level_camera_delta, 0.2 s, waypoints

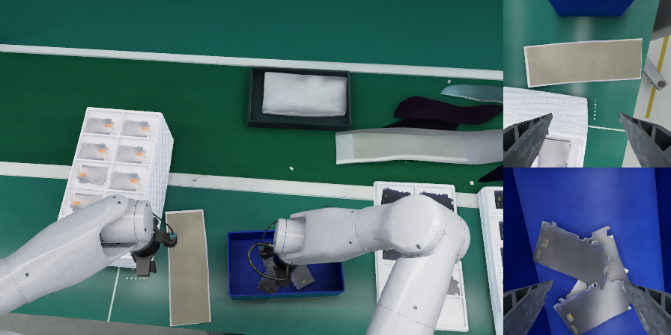R 70 1222 206, -7 100 -6, 14 7 99, 69. L -247 1043 211, 0 100 0, 4 0 -100, 67. Camera 1277, -1 93 38, 100 1 0

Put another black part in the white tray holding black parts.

R493497498506463500501 L500500500500500500501
